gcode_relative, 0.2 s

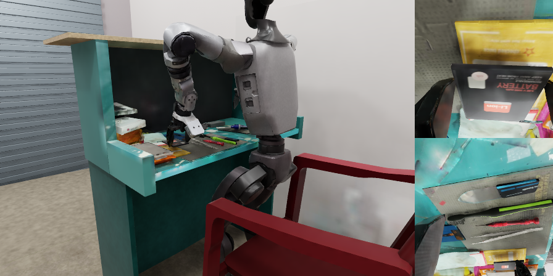R 174 -118 125, 4 34 -94, -99 15 1, 79. L 156 229 43, 35 -3 -94, 6 100 -1, 62. Camera -523 729 276, 71 -66 -25, -68 -73 0

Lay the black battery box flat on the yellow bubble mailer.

T1 G91 G1 X0.0 Y0.0 Z0.0 A0.1 B0.1 C0.1 S79.5
T2 G91 G1 X-0.1 Y0.4 Z-8.1 A0.2 B0.0 C0.2 S45.4
